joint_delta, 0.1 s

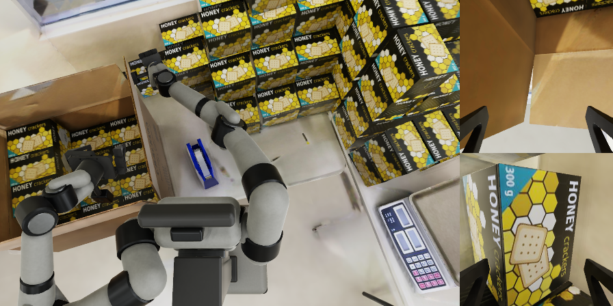R joints -54 -23 -58 -41 -31 23 -36, 601 226 144, 53 36 -77, 72 28 63, 89. L joints -156 130 -106 -139 -46 -70 -44, 197 251 406, 78 -2 -63, 0 100 -3, 89. Camera -63 -99 1176, 30 3 -95, -1 -100 -3

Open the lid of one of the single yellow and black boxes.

R495462543549460469494500
